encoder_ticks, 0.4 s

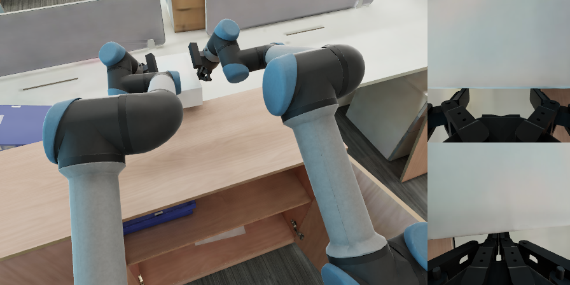R joints -180 -33 61 -144 -77 -85, 897 -59 491, 42 23 -88, 91 -8 41, 1. L joints -191 -29 58 -142 -111 83, 892 123 478, 30 -42 -85, -93 6 -36, 85. Camera -65 233 1263, 61 -22 -76, -35 -94 0
-1,1678,2742,406,1176,1077,1,-126,1713,2706,429,784,2992,85

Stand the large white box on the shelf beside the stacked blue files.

0,1642,2811,371,1186,1072,0,-137,1673,2780,386,785,2986,85
